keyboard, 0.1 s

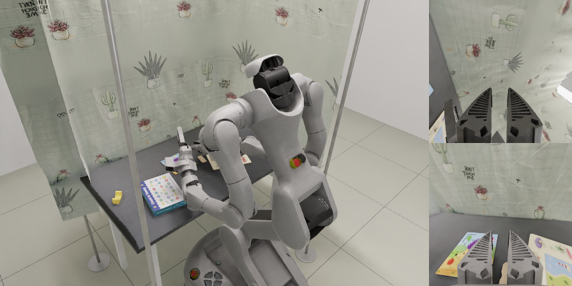R -122 1021 1475, -66 41 63, 69 0 72, 46. L -171 872 1362, -22 -31 92, 9 -95 -30, 45. Base. Camera 1103, 0 56 83, 100 0 0

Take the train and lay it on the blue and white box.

R> d11 f8 s3 k1 e3 l1
